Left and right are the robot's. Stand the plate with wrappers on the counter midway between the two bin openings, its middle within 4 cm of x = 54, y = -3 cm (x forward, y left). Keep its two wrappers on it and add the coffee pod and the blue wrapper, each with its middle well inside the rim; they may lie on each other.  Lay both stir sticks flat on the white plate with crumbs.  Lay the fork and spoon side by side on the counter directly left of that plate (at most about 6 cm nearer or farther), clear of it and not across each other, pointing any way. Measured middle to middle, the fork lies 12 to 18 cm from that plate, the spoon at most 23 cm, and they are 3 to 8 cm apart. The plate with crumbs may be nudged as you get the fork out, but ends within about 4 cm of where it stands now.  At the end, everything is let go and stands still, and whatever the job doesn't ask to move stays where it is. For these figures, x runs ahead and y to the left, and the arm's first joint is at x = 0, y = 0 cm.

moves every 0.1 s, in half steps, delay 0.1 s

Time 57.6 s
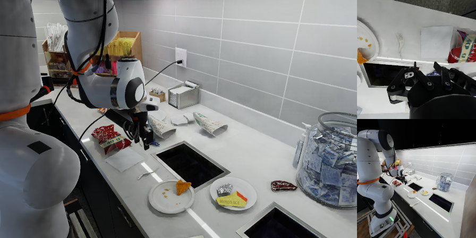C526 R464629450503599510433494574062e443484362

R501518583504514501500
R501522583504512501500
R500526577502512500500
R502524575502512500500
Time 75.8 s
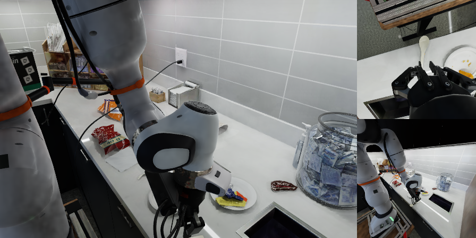C526 R504635355490599497466500594034e445477332

R487492494
R487494494
R485494495
R485494495
R485494495
R487494494
R487494494
R489494496
R491494496
R491494496
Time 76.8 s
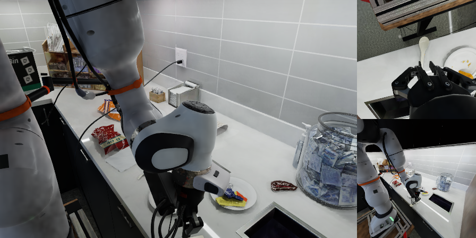C526 R503635355491600497466500594034e445477332

R491496496
R491496496
R491496496
R493496495
R493496495
R493496497
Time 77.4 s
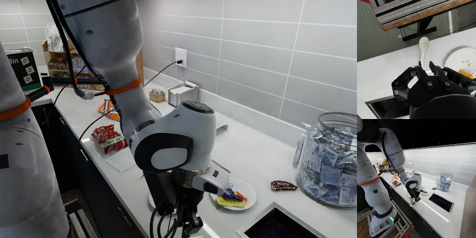C526 R503635354491600496466500594034e444477331

R494496499
R496498499
R496498499
R496498499
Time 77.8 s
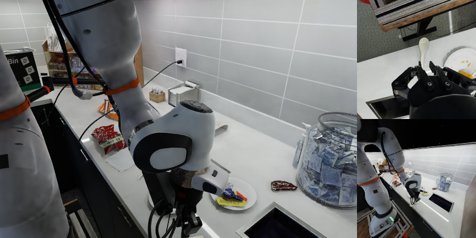C526 R503635354491600497467500594034e444477331

hold
hold
hold
hold
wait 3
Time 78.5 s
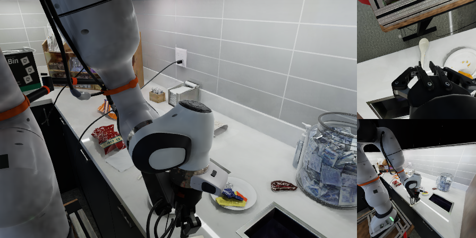C526 R502634354491600497467500594034e443477330

hold
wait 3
R504516499500502500493
R506528497500502500493
R505530495500504500495
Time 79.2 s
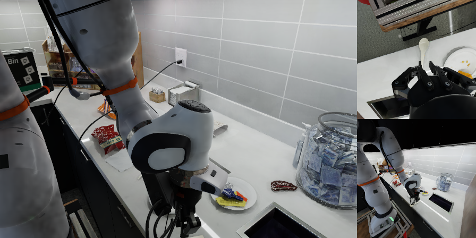C526 R503635354492600497468500595026e444477331

R502536498
R502538500
R502536502
R502530502
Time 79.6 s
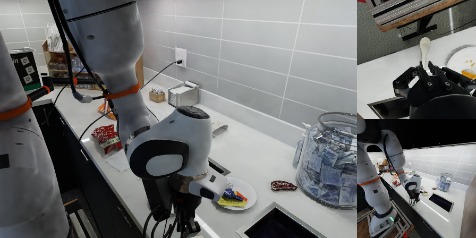C526 R502638354493600497470500595027e447478333

R504530499
R506528501
R506530501
R506528501
